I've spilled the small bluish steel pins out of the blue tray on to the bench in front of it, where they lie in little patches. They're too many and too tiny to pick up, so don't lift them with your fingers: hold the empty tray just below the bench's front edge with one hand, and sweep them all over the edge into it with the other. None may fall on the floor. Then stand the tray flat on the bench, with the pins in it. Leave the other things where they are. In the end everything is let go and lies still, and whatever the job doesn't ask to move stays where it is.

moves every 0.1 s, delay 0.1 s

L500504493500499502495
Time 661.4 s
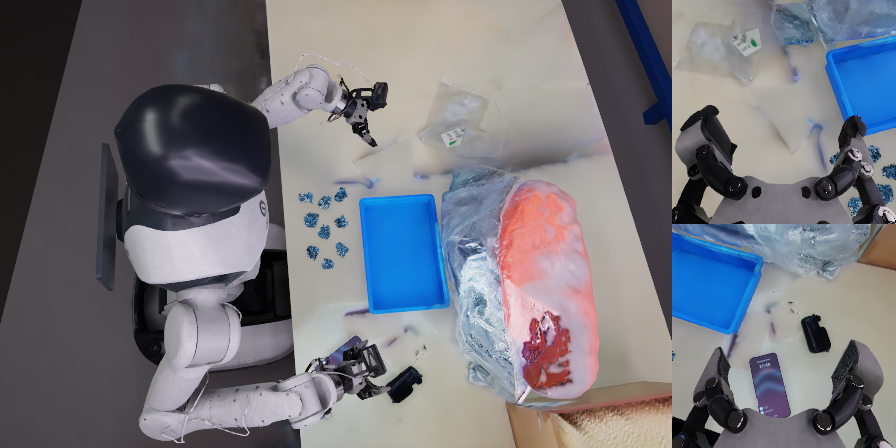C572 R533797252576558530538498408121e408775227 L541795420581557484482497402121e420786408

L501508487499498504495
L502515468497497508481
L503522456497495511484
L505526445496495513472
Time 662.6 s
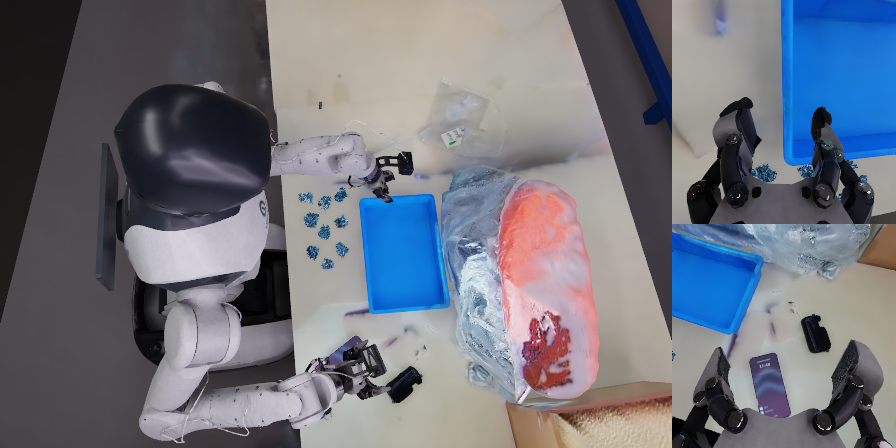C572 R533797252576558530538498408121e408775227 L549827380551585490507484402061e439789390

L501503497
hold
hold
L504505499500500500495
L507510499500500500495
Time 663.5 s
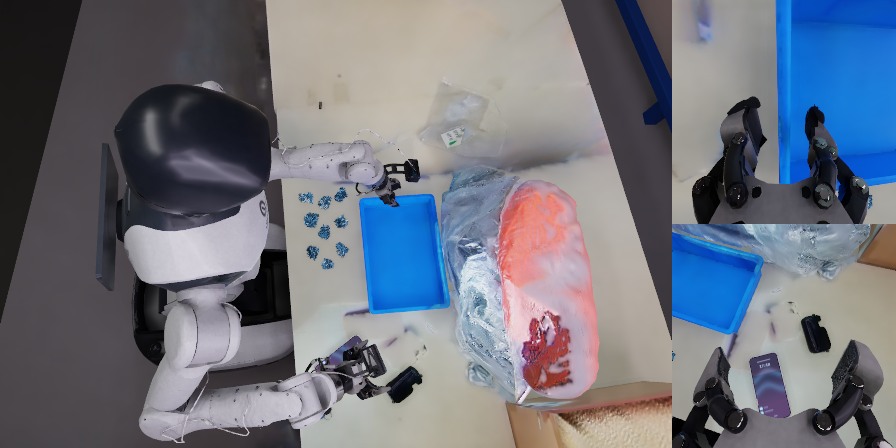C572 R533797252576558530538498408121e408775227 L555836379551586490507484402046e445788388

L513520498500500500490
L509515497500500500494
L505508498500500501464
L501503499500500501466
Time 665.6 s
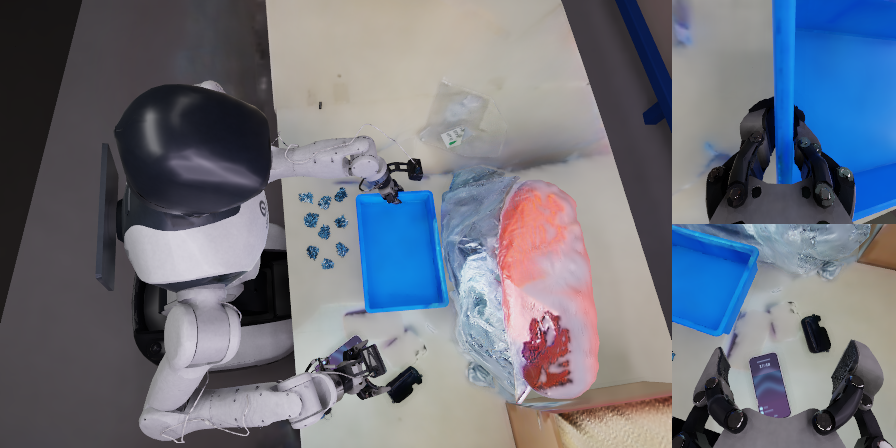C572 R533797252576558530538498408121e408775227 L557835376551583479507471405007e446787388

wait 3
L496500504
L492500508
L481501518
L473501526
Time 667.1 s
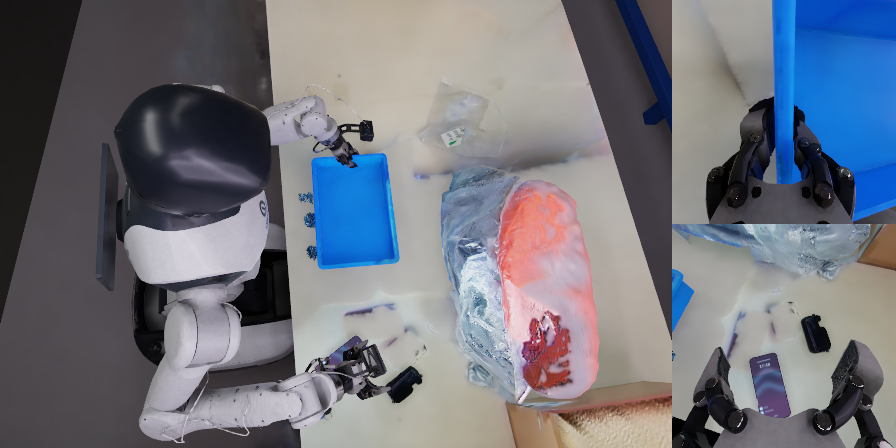C572 R533797252576558530538498408121e408775227 L519834410552583477507469405007e411786404

L446502550
L447502551502498501494e459476517
L446502550e461474516
L445503549
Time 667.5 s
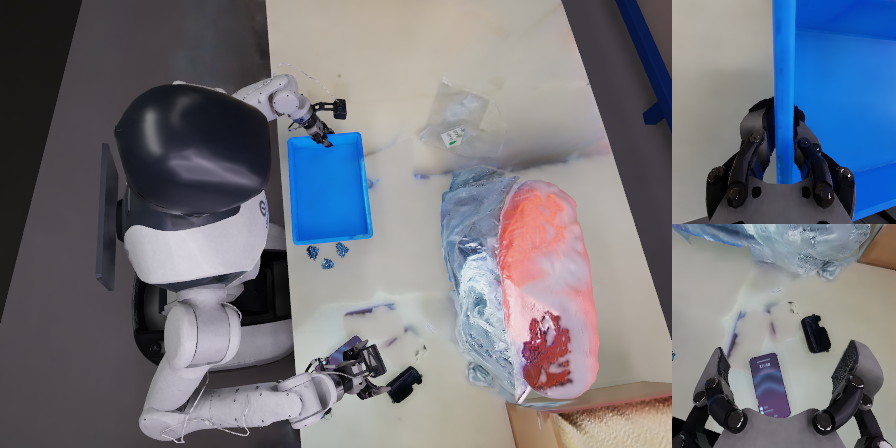C572 R533797252576558530538498408121e408775227 L499834429553582478508470405007e395778409

L444503544
L444503541501498501494
L442503535
L440503531
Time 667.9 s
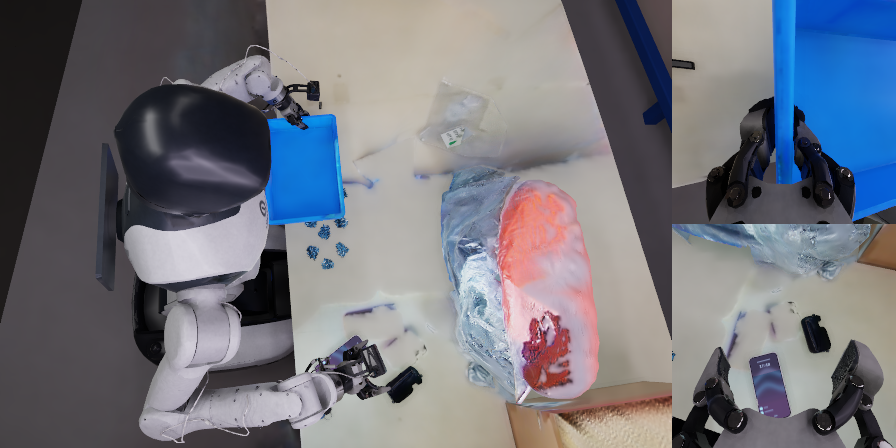C572 R533797252576558530538498408121e408775227 L478834445553582479509471405007e383770410

L436503524
L432503520
L429503513
L428502508e473468489
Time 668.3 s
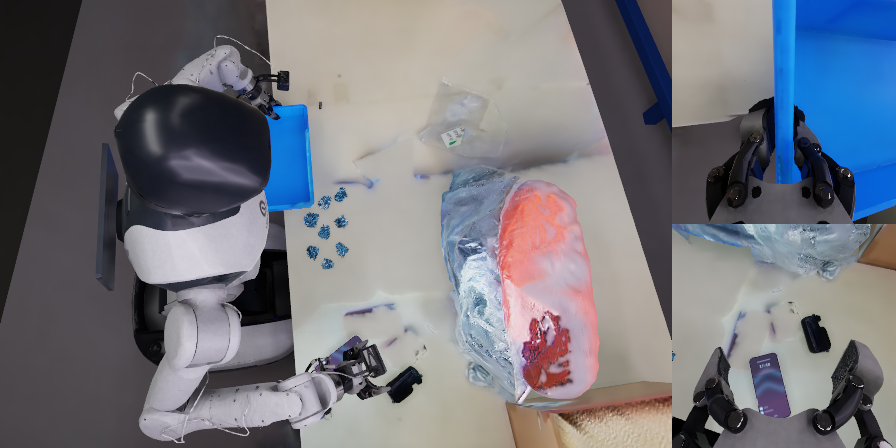C572 R533797252576558530538498408121e408775227 L453835454553582480508471405007e373761407

L432503504e476467492
L434504502499499503494
L449510501
L458517499499501504494
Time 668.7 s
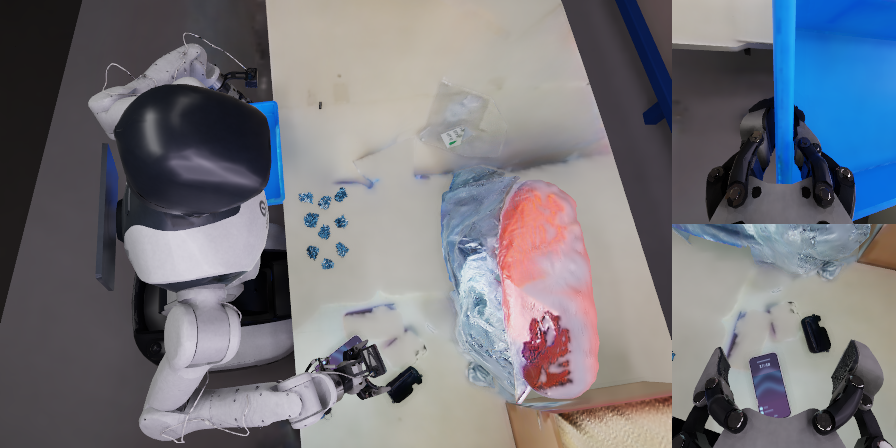C572 R533797252576558530538498408121e408775227 L429835456554582481510471405007e365748405

L473528497499501503494
L483536498
L493548498e514521514
L498555499e520528517
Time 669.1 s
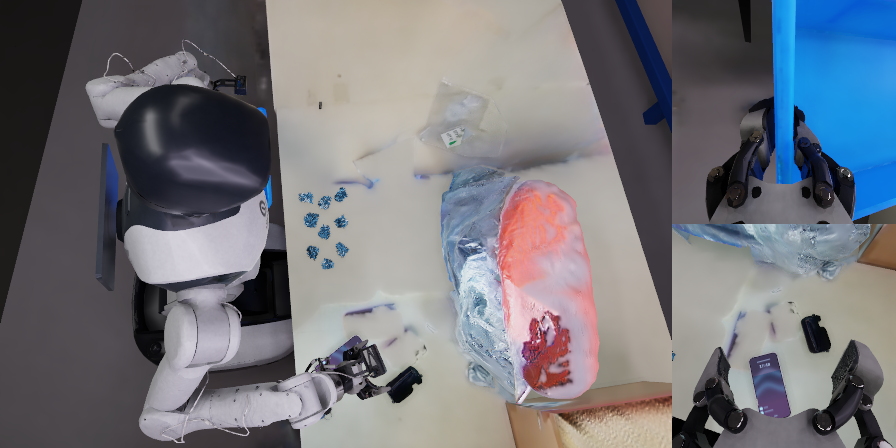C572 R533797252576558530538498408121e408775227 L420847456552583481511471405007e365745410

L501552498
L502545498
L507530500499497500494
L510519500499495501494e509503513
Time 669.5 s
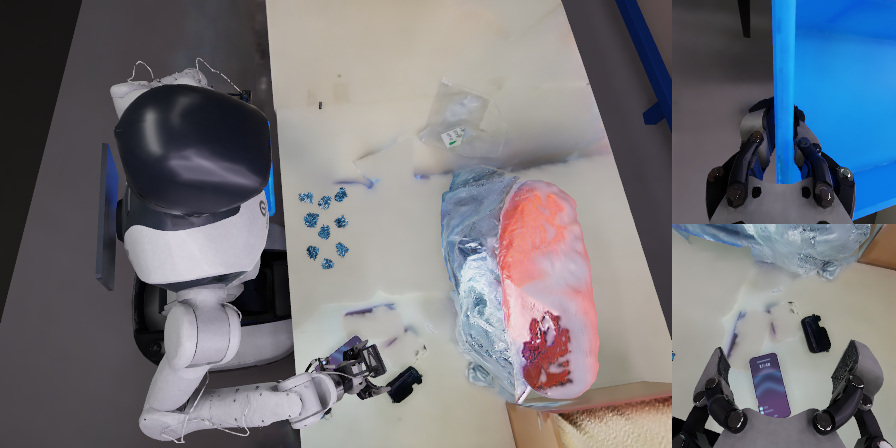C572 R533797252576558530538498408121e408775227 L420866456552583481511471405007e373755415

R499503509499497500491 L518510500500488500494e501497506
R498506517499494500491 L520507498499484501494
R496513539497486501472 L528502496499481499493
R495519554495480501476 L528501495500482500494
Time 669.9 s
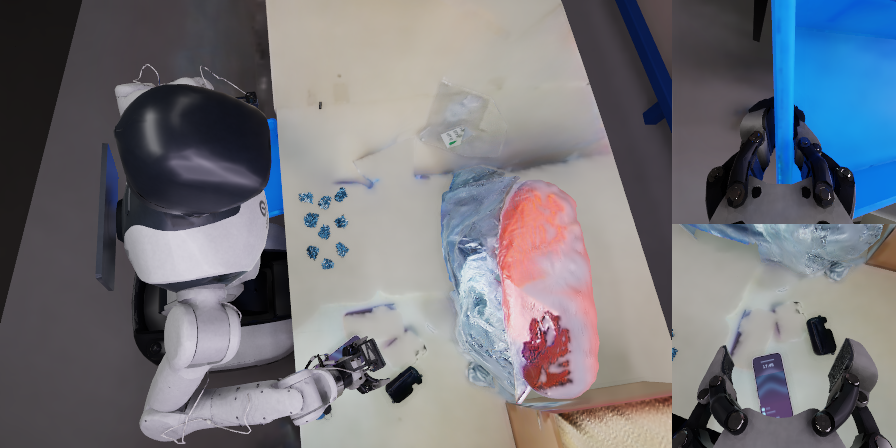C572 R532799257573559534545497411109e410775226 L428870457555583492531471409008e374757414

R493522566495476501460 L524499492500486499494
R492524568495475502471 L518498489500491499494
R492524570495475502460 L513499480500496500494
R493524570494475501470 L513499470
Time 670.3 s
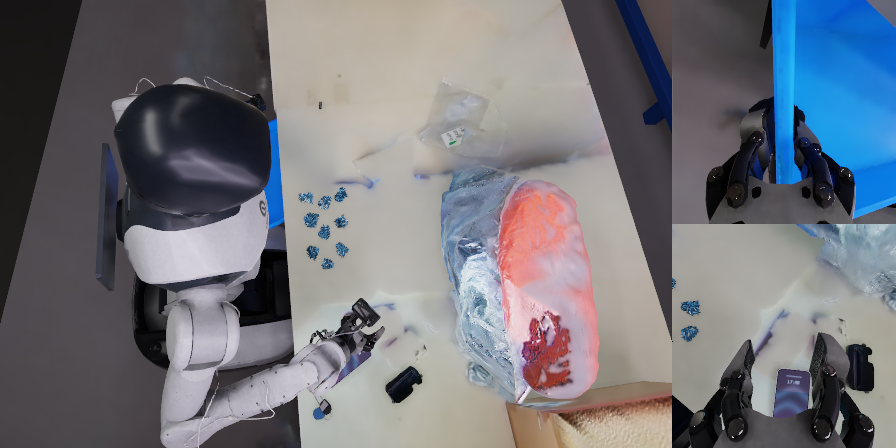C572 R529810286555564554574492434055e423777223 L437870453556583503548471417007e371759405

R494523569494474501460 L509500457
R494523567495475501469 L507501451
R496524564495478500471 L506501448
R495526563496480501484 L506500449
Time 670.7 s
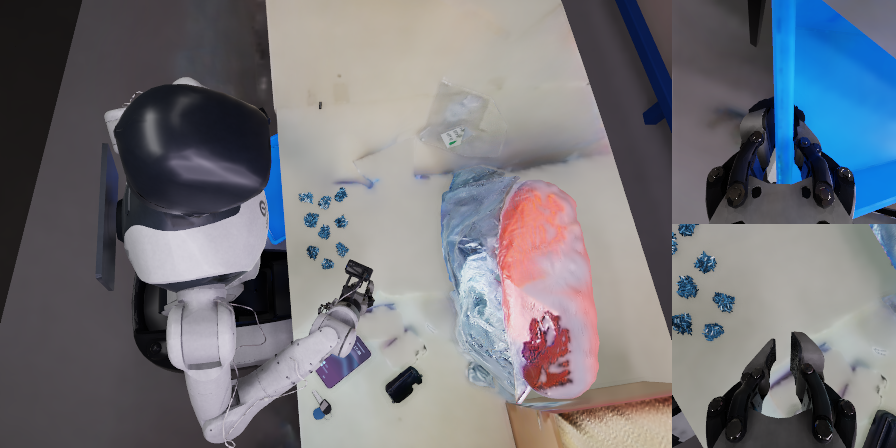C572 R526819310535569563591489461010e439783227 L440870438555583503548472417007e369759396

R495530564496481501500 L506499448
R495534565496482501500 L507500448
R494531556497485501500 L507500448
R495527546498487501500 L507500448
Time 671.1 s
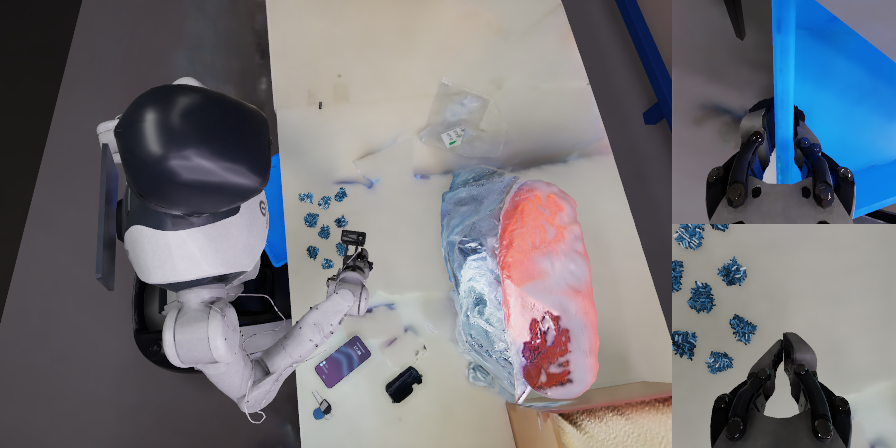C572 R523832335517574565599489487000e453789241 L443870419555583503547472417007e367757385

R493525526499493500500e518499511 L506500451
R490523512e507498498 L506500455
R491520500 L504500468
R495514499 L502500478
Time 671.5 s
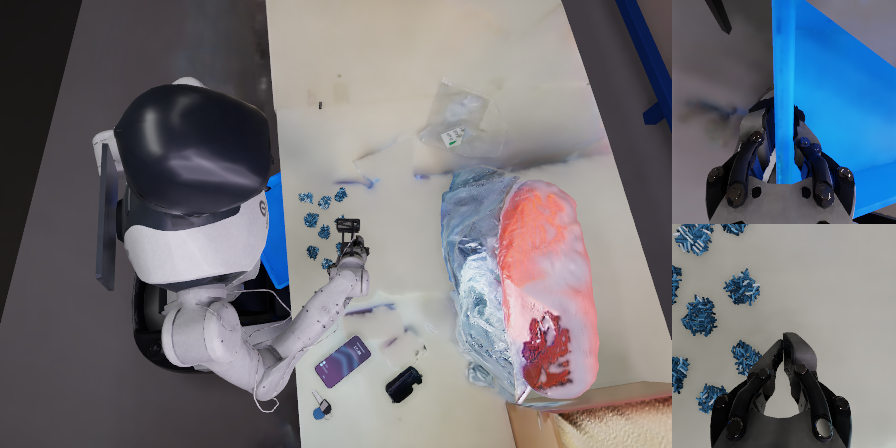C572 R520841345511574566599489496000e459789247 L445871401555583503547471417007e366755377

R498510499 L500500490
R499508499 L500500494
R499505500e505498497 L500500498
R499502500e505498497 L500500497
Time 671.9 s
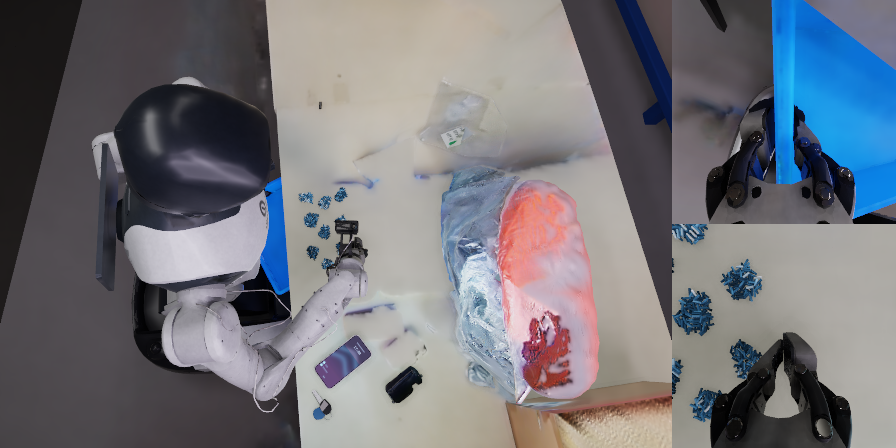C572 R520845345511574566599489496000e458789247 L446870398556583503548471417007e366754375

L500500497
L499500497
hold
hold
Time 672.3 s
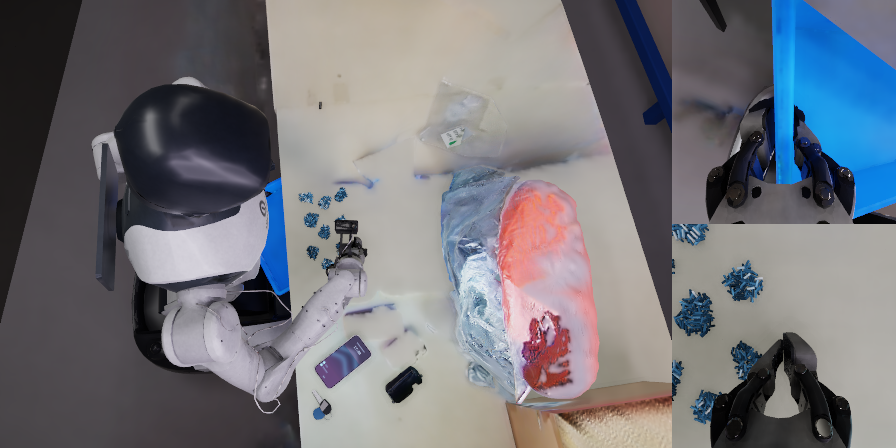C572 R519845345511574566599489496000e459789246 L446870397555583503547471417007e366754375

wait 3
R500502499
R500503499
R500503499
R500502499
R500502499
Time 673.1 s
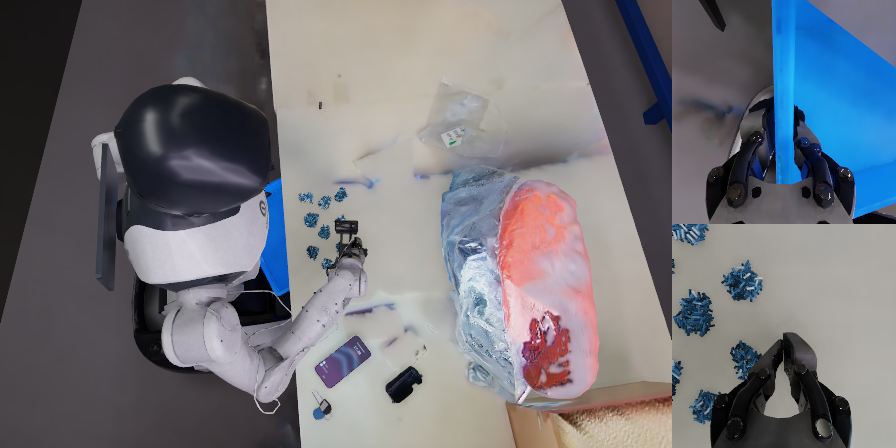C572 R520845345511574566599489496000e459789245 L446870397555583502547471417007e366754375

R500503499
R500502499
R500502499
R499502499
R499502499
R499502499
R500502499
R500502499
R499502499
R499502499
R496501499499501501500
R492500498
R480500499500501502500
R469500501501501504500
R460500503501498503500
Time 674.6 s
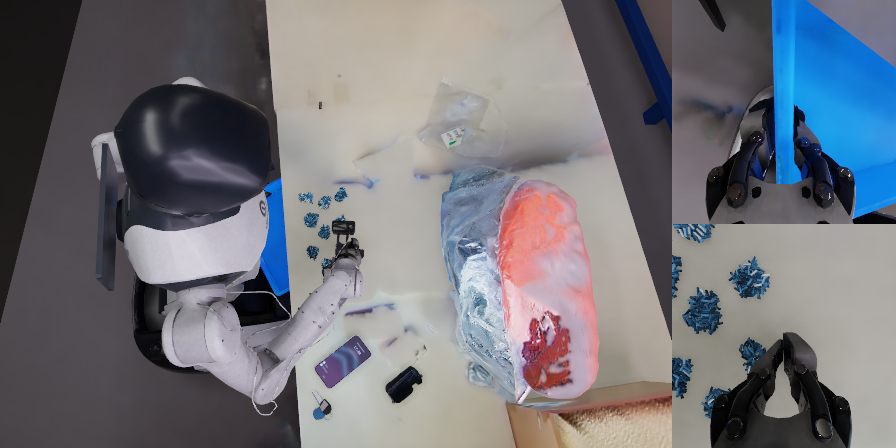C572 R515845344511575565599490494000e456789244 L446870397555583502547471417007e366754375

R456500504500494502500
R454500504500492501500
R455500503500490501500
R454500502501489501500
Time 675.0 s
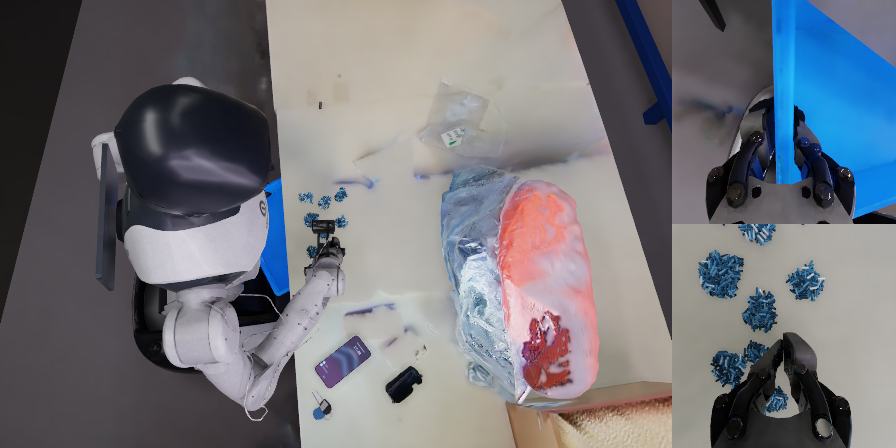C572 R497845345504575566600492504000e449789240 L446870397555583502547471417007e366754375

R455500500501490501500
R456500498500492503500
R457500497500494504500
R459500496500496504500
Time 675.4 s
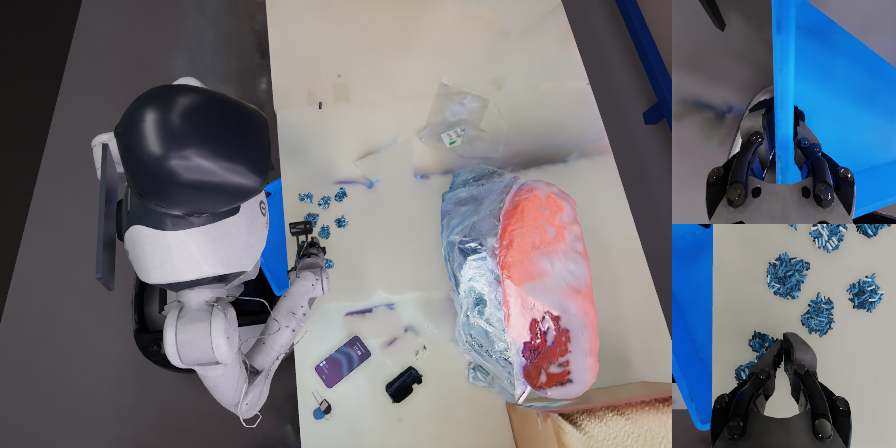C572 R483845345496575566599494514000e445788236 L446870397555583502547471417007e366754375

R461500495499498504500
R462501495499499504500
R463501495500499503500
R479491497
